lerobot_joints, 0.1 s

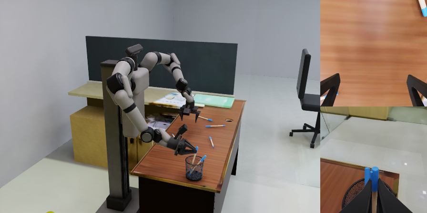R joints -74 70 -114 -93 86 -41 2, 490 -335 153, 93 21 -31, 22 -98 0, 7. L joints -54 73 -75 -141 -7 57 -58, 341 186 89, -3 1 -100, -100 -1 3, 89. Torso joints 560. Base. Camera 748 -1625 857, -30 89 -34, 95 32 0
{"right_j1.pos": -73.5, "right_j2.pos": 70.2, "right_j3.pos": -113.8, "right_j4.pos": -92.6, "right_j5.pos": 85.6, "right_j6.pos": -41.0, "right_j7.pos": 2.0, "right_grip.pos": 8, "left_j1.pos": -53.6, "left_j2.pos": 73.4, "left_j3.pos": -75.1, "left_j4.pos": -140.7, "left_j5.pos": -6.7, "left_j6.pos": 57.4, "left_j7.pos": -58.2, "left_grip.pos": 99, "t1.pos": 560.0, "forward.pos": 0.0, "left.pos": 0.0, "turn_left.pos": 0.0}

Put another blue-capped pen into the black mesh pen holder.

{"right_j1.pos": -72.0, "right_j2.pos": 69.5, "right_j3.pos": -113.9, "right_j4.pos": -92.0, "right_j5.pos": 85.3, "right_j6.pos": -41.5, "right_j7.pos": 2.4, "right_grip.pos": 24, "left_j1.pos": -53.6, "left_j2.pos": 73.4, "left_j3.pos": -75.1, "left_j4.pos": -140.7, "left_j5.pos": -6.7, "left_j6.pos": 57.4, "left_j7.pos": -58.2, "left_grip.pos": 99, "t1.pos": 560.0, "forward.pos": 0.0, "left.pos": 0.0, "turn_left.pos": 0.0}
